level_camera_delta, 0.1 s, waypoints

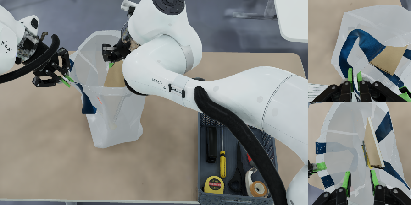R -101 764 654, -38 87 31, 92 35 15, 36. L -254 817 633, 43 90 9, 65 -38 66, 7. Camera 1045, 0 83 56, 100 0 0

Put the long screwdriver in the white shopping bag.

R580478450496503493501 L500500500500500500493
